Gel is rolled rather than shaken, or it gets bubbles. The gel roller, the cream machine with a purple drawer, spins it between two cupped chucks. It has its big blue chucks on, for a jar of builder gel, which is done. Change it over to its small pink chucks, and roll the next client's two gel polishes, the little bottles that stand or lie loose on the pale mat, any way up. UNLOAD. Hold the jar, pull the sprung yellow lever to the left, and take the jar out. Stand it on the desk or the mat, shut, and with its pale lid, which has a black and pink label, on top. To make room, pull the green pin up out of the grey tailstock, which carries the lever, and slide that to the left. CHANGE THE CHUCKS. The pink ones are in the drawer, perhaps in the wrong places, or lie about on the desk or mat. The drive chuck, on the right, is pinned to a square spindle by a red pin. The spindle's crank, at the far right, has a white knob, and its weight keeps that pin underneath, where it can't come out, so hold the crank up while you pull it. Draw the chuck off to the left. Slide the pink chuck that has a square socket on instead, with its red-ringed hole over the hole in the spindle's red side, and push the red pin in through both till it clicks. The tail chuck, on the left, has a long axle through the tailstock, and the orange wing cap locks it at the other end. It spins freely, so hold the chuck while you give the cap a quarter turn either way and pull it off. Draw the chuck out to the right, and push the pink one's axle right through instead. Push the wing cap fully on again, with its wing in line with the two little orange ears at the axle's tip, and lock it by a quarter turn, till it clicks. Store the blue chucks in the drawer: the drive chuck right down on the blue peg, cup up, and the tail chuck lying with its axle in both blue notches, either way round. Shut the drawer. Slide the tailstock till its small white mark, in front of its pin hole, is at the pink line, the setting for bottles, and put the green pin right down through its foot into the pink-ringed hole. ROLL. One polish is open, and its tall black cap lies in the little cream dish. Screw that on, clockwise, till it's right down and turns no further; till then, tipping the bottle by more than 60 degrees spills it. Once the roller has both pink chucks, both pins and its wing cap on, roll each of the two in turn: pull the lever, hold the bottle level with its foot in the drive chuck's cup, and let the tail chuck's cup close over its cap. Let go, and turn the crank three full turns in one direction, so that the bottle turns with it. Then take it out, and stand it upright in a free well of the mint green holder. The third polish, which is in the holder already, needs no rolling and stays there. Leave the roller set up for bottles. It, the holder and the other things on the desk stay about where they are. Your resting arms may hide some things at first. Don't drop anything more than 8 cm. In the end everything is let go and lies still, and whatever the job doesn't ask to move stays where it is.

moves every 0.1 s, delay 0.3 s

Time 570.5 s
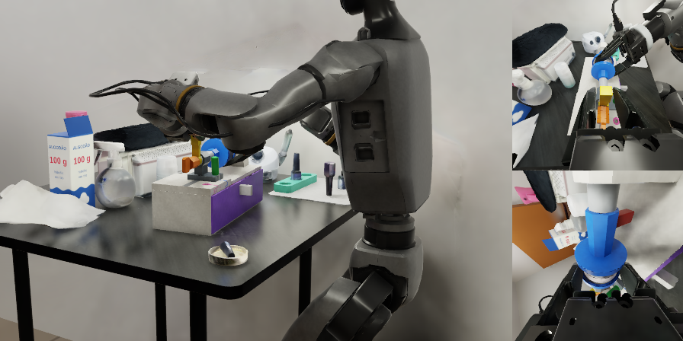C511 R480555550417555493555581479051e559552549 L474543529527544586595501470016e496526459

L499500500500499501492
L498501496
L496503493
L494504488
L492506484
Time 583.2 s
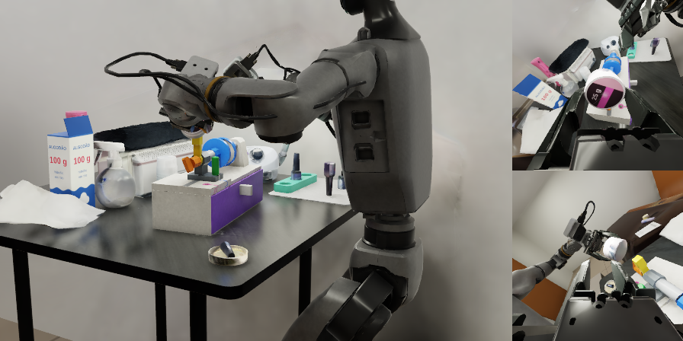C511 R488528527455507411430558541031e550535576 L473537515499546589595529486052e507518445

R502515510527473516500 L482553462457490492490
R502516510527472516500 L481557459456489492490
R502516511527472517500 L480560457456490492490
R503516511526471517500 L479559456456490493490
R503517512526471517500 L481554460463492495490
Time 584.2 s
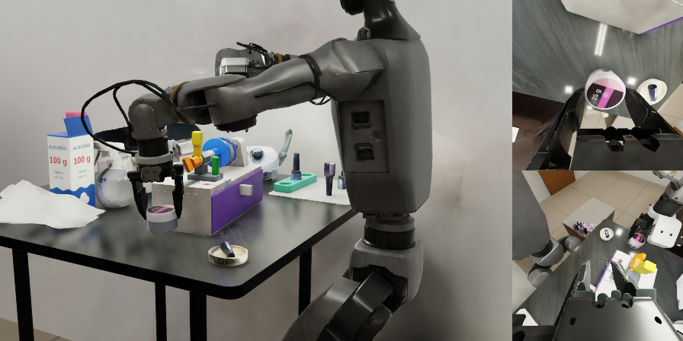C511 R493542531516572432403497474031e531514574 L462575492508600505599492488051e492519462

R503525513521469521500 L495506496498498502490
R502525512520467523500 L496503497e498496502
R502527512519467525500e503489505 L496501496e498495501
R503529512518468526500e506490509 L497501497
R504526512515475521500 L497501496
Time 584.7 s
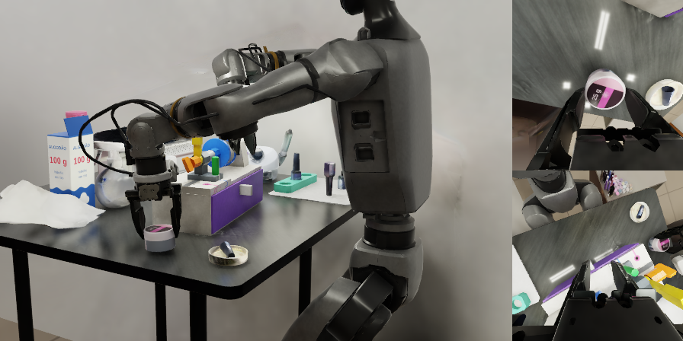C511 R496555536517594470431489428031e529510573 L461580491507600502599493489051e492522464

R501520507510481516500 L495499497
R497509505505491510500 L497499498
R495501503502497506500 L497499499
R494496502500501503500 L498499499
R494496502499502502500
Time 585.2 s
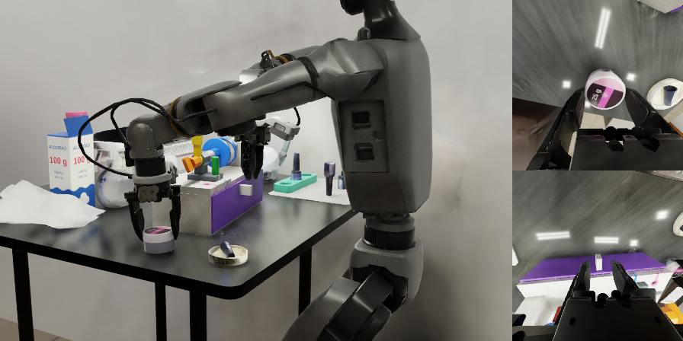C511 R499566540497600492466491406031e531509575 L461580491507600502599493490051e491521464

R494496502499503502500
R494496502499503502500
R494496501
R495497500
R497498500
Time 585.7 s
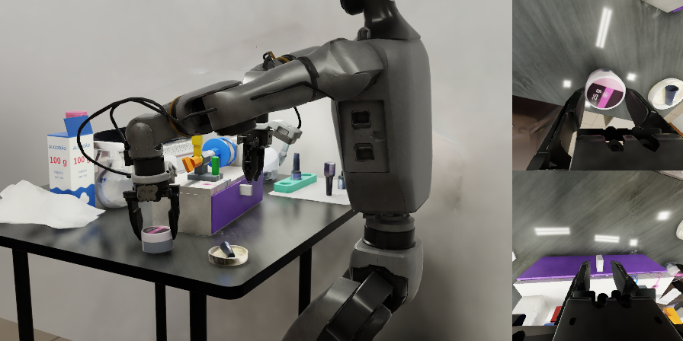C511 R499566540496600492467491406031e532509575 L461580490507600502599493490051e491521464

R499498500
hold
hold
hold
hold
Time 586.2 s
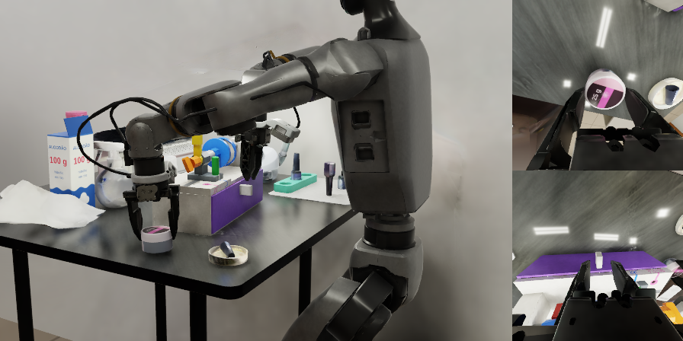C511 R498565540494599491465490407031e532510575 L461580490507600502599493490051e491521464

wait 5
R499505500 L500500500500500500523
R498511500 L500500500500500500523
R498518500 L500488500500501500518
R500523501 L499476500
R500520501 L501473501
R500516502 L503478501
R501511502 L503488500
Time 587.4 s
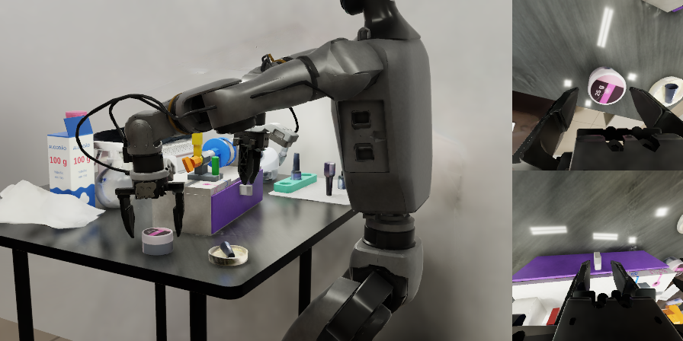C511 R497569540494599490465489407031e531511575 L460576490505600502599495491073e491519464

R503507502 L503496500
R503505501 L502500501
R503504501 L502501501
R503504501501499499470
R503504500501499499470
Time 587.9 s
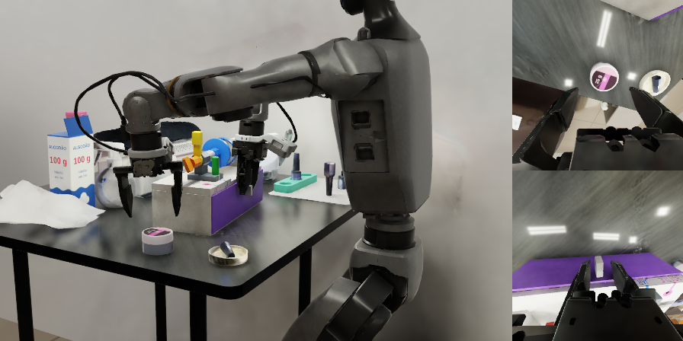C511 R496573540493599491465489407031e531513574 L460570490506600502599494490073e491516463

R502503500501499499485
R502503499500500499490
R502503498500500499490
R502503498500500499490
R502503498
